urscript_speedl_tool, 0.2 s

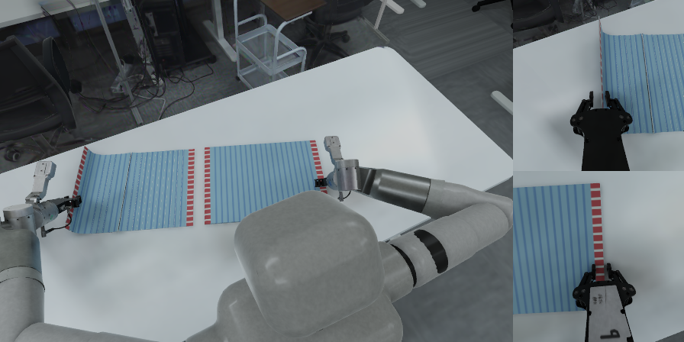R 224 969 585, -4 89 46, 100 0 8, 26. L -572 940 509, -6 74 67, 100 1 7, 28. Camera 990, 0 84 55, 100 0 0

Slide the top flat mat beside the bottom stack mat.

speedl(in_tool([-0.008, 0.002, 0.012, -0.01, 0.00, -0.01]), a=5) # right
rq_move(163) # right
speedl(in_tool([-0.026, -0.049, 0.030, 0.08, 0.03, 0.07]), a=5) # left
rq_move(108) # left
